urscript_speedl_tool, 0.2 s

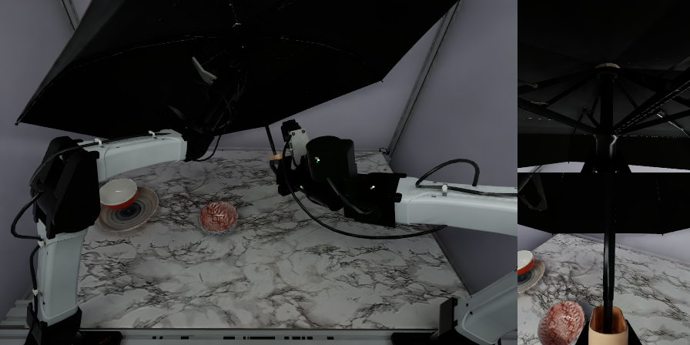R 48 372 474, -50 27 82, 86 8 50, 22. L -31 187 649, 48 -56 68, 9 -74 -67, 16. Camera 657, 1 65 76, 100 -1 0

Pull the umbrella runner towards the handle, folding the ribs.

speedl(in_tool([-0.013, -0.002, 0.028, 0.01, 0.08, -0.09]), a=5) # right
rq_move(206) # right
speedl(in_tool([0.003, 0.005, 0.001, 0.00, 0.00, 0.00]), a=5) # left
rq_move(255) # left
